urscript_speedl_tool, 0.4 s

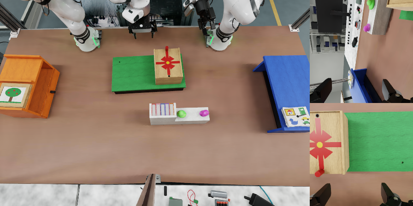R -72 717 636, 0 100 1, -100 0 -6, 89. L 297 707 655, 31 43 -85, -15 90 40, 89. Camera 1049, -1 95 32, 100 1 0

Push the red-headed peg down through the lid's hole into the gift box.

speedl(in_tool([0.000, 0.000, 0.000, 0.00, 0.00, 0.00]), a=5) # right
rq_move(0) # right
speedl(in_tool([0.000, 0.000, 0.000, 0.00, 0.00, 0.00]), a=5) # left
rq_move(1) # left
